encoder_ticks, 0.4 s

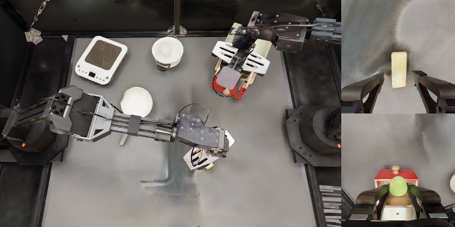R joints -25 -3 20 -2 73 -88, 153 -168 147, 1 1 -100, 44 90 1, 30. L joints -9 49 -40 1 82 -130, -84 -89 38, -2 -1 -100, 54 -84 0, 44. Camera -202 1 766, 35 3 -94, 1 -100 -3
1764,2009,2270,2020,2880,1047,30,1950,2609,1590,2054,2983,570,44

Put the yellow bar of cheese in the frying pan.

1798,2039,2324,2019,2806,1085,0,1952,2620,1605,2054,2958,571,44
